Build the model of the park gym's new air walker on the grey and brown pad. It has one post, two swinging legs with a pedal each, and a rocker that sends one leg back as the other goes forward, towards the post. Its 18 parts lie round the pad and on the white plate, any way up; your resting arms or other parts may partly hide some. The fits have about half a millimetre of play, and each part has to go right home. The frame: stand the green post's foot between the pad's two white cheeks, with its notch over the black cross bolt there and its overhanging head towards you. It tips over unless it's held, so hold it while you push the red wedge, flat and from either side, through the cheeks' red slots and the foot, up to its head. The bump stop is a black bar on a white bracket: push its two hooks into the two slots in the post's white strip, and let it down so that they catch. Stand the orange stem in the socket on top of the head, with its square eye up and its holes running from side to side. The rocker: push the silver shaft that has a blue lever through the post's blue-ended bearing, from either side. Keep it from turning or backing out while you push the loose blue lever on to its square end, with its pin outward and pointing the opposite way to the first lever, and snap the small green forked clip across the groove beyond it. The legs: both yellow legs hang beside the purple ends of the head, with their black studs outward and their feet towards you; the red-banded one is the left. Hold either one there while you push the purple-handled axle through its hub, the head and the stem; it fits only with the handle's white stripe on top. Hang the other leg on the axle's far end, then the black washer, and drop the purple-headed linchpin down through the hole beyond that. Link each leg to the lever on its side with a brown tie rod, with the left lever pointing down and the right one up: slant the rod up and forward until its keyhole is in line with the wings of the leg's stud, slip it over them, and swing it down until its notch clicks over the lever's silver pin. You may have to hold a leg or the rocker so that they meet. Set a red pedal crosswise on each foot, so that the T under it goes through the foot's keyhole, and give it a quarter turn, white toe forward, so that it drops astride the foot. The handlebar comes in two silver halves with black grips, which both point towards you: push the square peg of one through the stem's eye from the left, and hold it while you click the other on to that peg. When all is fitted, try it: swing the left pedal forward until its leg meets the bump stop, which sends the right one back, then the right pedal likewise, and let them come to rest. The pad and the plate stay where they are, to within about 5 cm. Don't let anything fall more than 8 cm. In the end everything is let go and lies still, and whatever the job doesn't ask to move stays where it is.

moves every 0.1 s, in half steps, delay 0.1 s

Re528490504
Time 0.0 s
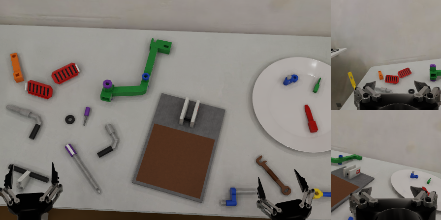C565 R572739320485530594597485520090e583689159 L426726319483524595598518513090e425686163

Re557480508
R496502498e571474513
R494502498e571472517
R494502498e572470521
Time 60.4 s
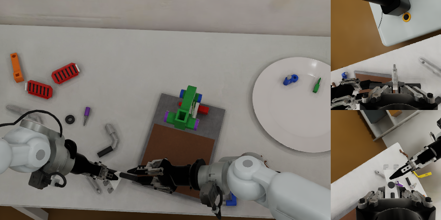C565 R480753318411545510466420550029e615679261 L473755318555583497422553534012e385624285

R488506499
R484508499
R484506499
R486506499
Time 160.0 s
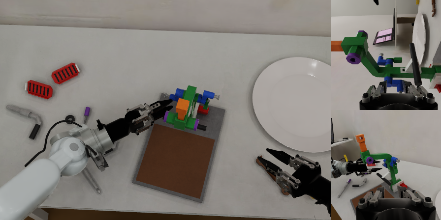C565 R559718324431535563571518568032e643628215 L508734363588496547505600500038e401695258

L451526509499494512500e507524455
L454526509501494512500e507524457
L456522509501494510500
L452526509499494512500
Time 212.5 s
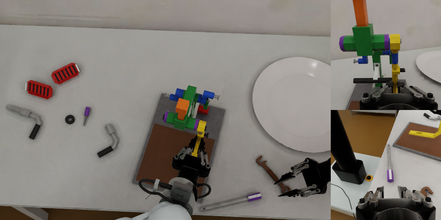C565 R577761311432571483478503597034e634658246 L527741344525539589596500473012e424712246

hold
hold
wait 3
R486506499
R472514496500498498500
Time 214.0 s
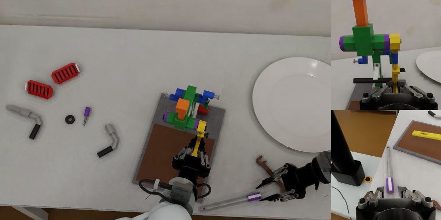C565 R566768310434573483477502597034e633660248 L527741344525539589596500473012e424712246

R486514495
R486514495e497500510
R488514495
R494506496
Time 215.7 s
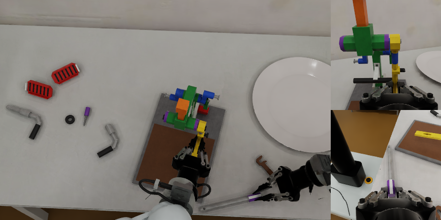C565 R563768308434573482477503597018e633659249 L527741344525539589596500473012e424712246

R502452506
R500460504
R502478502
R500488504
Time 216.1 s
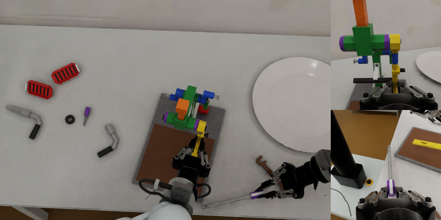C565 R563760308434573482477503597018e635655246 L527741344525539589596500473012e424712246

R500496502
R500496502
R500496502
R498496502
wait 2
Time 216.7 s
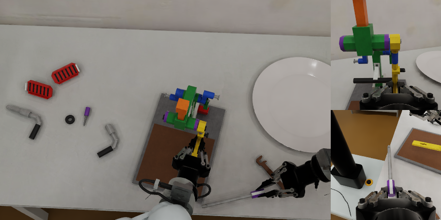C565 R563760309434573482477503597018e635655246 L527741344525539589596500473012e424712246

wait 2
R507484510500506498490
R513466519500514498490
R524440532502524498490
R533424540504532498490
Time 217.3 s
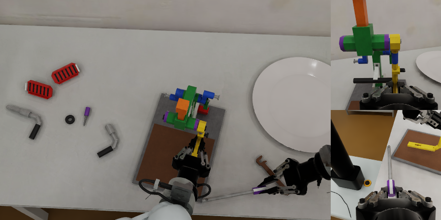C565 R564755311434574486484504599018e636652244 L527741344525539589596500473012e424712246

R539410544504536500490
R541404543504536500490
R527400542504534502490
R509396542506530506490
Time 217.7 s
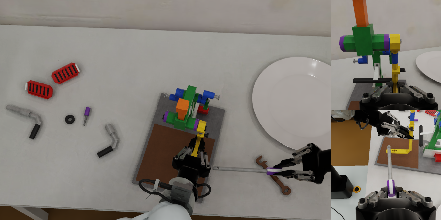C565 R570738320432574504509503600018e640645234 L527741344525539589596500473012e424712246

R482406533504522506490
R466416526504518506490
R463436518504512506490
R475454512502508504490
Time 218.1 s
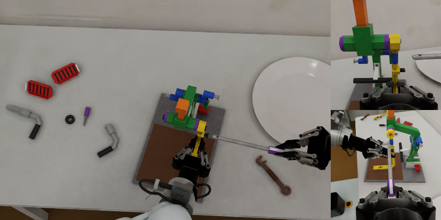C565 R566720326431570516524501597018e642640228 L527741344525539589596500473012e424712246

R488478507
R496492504
R502500502
hold
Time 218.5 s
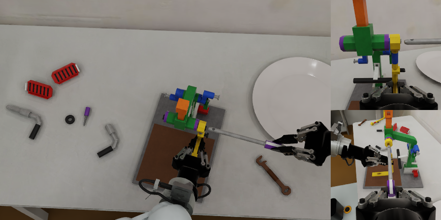C565 R564716327430569519527501596018e642639227 L527741344525539589596500473012e424711246

R498500502 L500500502
R494498502500500496490 L498498504
R494498502
R494496502
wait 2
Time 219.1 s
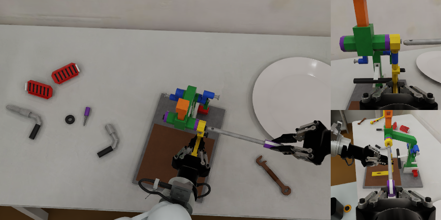C565 R563715327432571518527501596018e642639228 L526741344525539589596500473012e424711246

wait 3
R494500502
R488500503500502502490
R484500503
R486502501
R484502501
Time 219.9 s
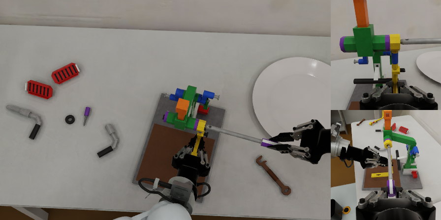C565 R561715328431570519528501596018e642639228 L526741344525539589596500473012e424711247

R484502503
R490502503
R496502500
hold
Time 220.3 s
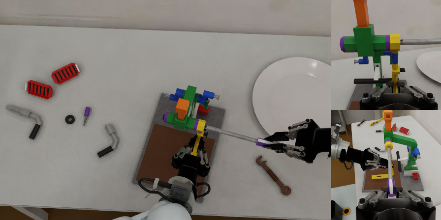C565 R559715329431570519527501596018e642640229 L526741344525539589596500473012e424711246

hold
R494500502 L502500498500498500490
R488500503498500500490 L502502496
R490502503 L502502496
R490500505
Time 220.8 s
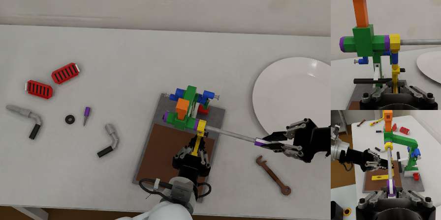C565 R558715329431570518527502596018e642640230 L526741344525539589596500473012e424712246

R488500505
R490500505
R490500505
R488500505
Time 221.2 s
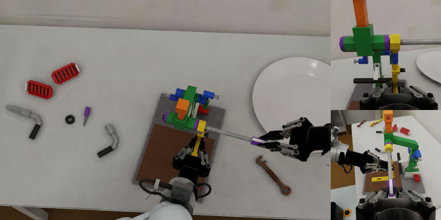C565 R556715329431570518527502596018e642641231 L526741344525539589596500473012e424712246

R490500505
R494498502
R498498502
hold
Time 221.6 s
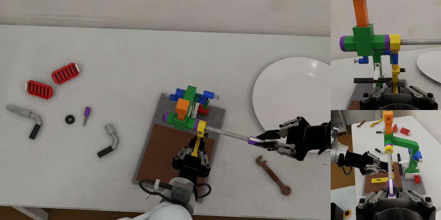C565 R554715330431570518527502596018e641641232 L526741344524539589596500473012e424712246

hold
L500500500500500500523
L500500500500500500523
L500500500500500500519
L500500500500500500505
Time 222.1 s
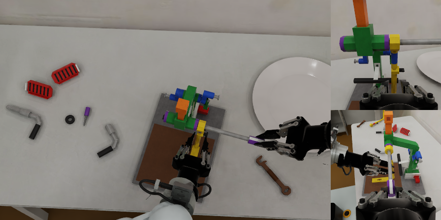C565 R554715330431570518527502596018e641641232 L526741344524539589596500473031e424712246

hold
hold
hold
L495494484
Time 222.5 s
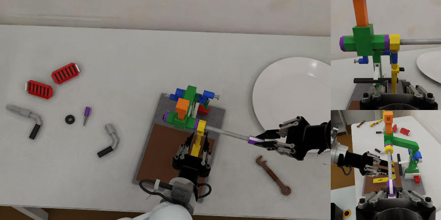C565 R554715330431570518527502596018e641641232 L526741344525539589596500473033e424712246

L490486469
L485480457500502502500
L483476455500506504500
L474478474505516510500
